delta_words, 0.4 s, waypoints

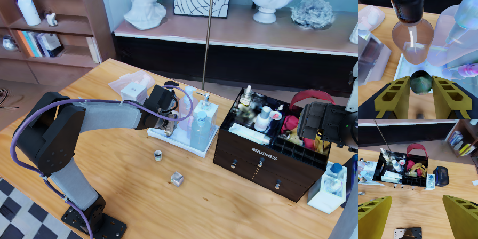R 304 314 272, 32 71 62, 92 -7 -39, 93. L -46 605 574, 21 73 65, 96 -2 -29, 35. Camera 705, 0 72 69, 100 0 0

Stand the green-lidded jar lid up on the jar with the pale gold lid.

R right 0 tipaway 0 open 1 L right 4 down 11 away 3 tipnear 1 tipleft 1 close 35
